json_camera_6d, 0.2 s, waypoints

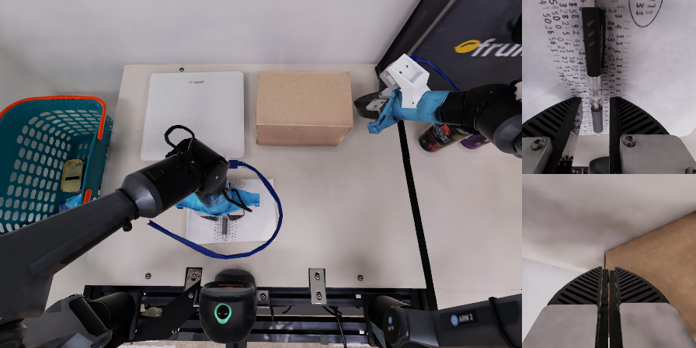R 245 -172 584, -48 -28 83, -72 67 -19, 0. L -86 96 557, 1 44 90, 100 -2 -1, 26. Camera 583, -1 -28 -96
{"right": {"position": [0.245, -0.172, 0.584], "rotation": [0.504, 0.689, 0.520, -0.720, 0.668, -0.187], "gripper": 0.000}, "left": {"position": [-0.086, 0.096, 0.557], "rotation": [-0.014, -0.899, 0.439, 1.000, -0.018, -0.007], "gripper": 0.026}}

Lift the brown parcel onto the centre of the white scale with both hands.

{"right": {"position": [0.245, -0.172, 0.584], "rotation": [0.504, 0.688, 0.523, -0.721, 0.668, -0.184], "gripper": 0.000}, "left": {"position": [-0.086, 0.097, 0.558], "rotation": [-0.010, -0.898, 0.440, 1.000, -0.014, -0.008], "gripper": 0.029}}
